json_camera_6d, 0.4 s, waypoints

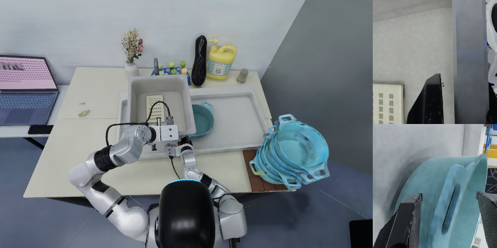R -20 57 874, -19 -52 83, -4 -84 -54, 35. L -70 35 678, 43 1 90, 8 100 -5, 15. Camera 868, 5 -51 -86
{"right": {"position": [-0.020, 0.057, 0.874], "rotation": [-0.982, 0.133, -0.135, -0.040, -0.841, -0.539], "gripper": 0.035}, "left": {"position": [-0.070, 0.035, 0.678], "rotation": [0.899, -0.098, -0.427, 0.082, 0.995, -0.055], "gripper": 0.015}}

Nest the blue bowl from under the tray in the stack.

{"right": {"position": [-0.023, 0.050, 0.890], "rotation": [-0.981, 0.134, -0.139, -0.040, -0.847, -0.530], "gripper": 0.036}, "left": {"position": [-0.070, 0.035, 0.678], "rotation": [0.899, -0.099, -0.427, 0.084, 0.995, -0.054], "gripper": 0.000}}
